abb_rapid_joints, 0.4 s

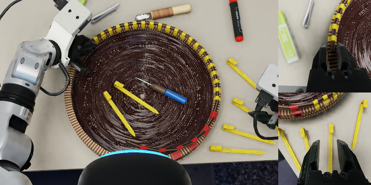R joints -15 -69 11 0 30 26 58, 278 -225 59, 34 56 -75, 84 -54 -1, 28. L joints -62 37 -38 44 -34 34 -37, 426 113 47, 54 -50 -67, -67 -74 1, 14. Camera -2 0 864, 36 1 -93, 1 -100 -1
T_ROB_R: MoveAbsJ [-14.7,-69.3,10.6,0.2,29.9,26.3,58.1], vmax, fine, tool0;
T_ROB_R: g_MoveTo 27.6;
T_ROB_L: MoveAbsJ [-62.1,36.9,-38.3,43.6,-33.7,33.9,-36.9], vmax, fine, tool0;
T_ROB_L: g_MoveTo 14.3;

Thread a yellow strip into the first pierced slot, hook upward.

T_ROB_R: MoveAbsJ [-12.2,-70.3,9.5,3.4,29.3,23.4,59.0], vmax, fine, tool0;
T_ROB_R: g_MoveTo 28.0;
T_ROB_L: g_MoveTo 0.0;
